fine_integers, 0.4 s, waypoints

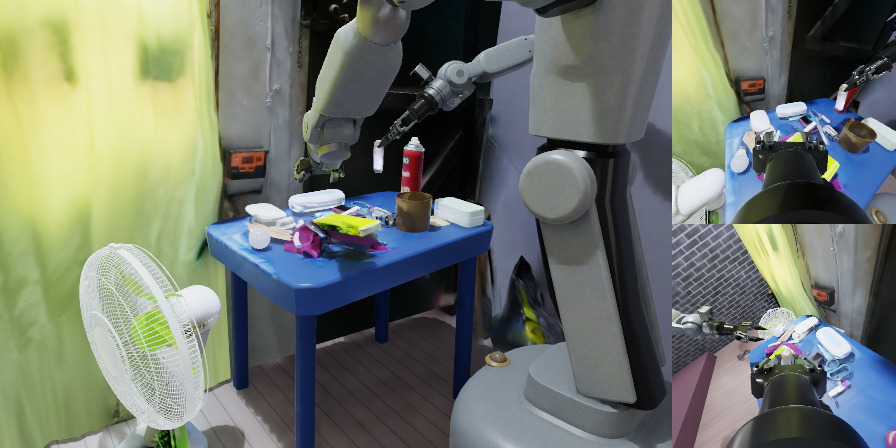R 484 86 209, 19 80 -57, 77 -48 -42, 24. L 472 316 155, 69 -48 -54, -56 -83 3, 66. Camera -444 1125 448, 69 -66 -31, -69 -73 1
48421,8632,20878,-20867,-8880,-7034,2431,47168,31613,15463,24160,-7194,13002,6558

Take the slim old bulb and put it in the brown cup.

41109,4321,18319,-21956,-12498,-8742,0,48292,43264,9759,26706,-5355,11728,6652
